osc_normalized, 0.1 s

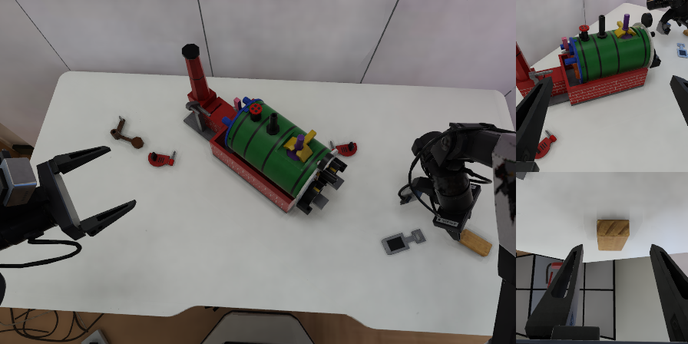R 331 -410 42, -32 -51 -80, 84 -54 1, 55. L 320 230 276, 55 -82 -14, -83 -56 -1, 97. Camera 146 11 729, 39 1 -92, 4 -100 0

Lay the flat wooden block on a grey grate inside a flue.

[-0.008, -0.014, -0.014, 0.000, 0.000, 0.000, -0.14, 0.000, 0.000, 0.000, 0.000, 0.000, 0.000, -0.99]
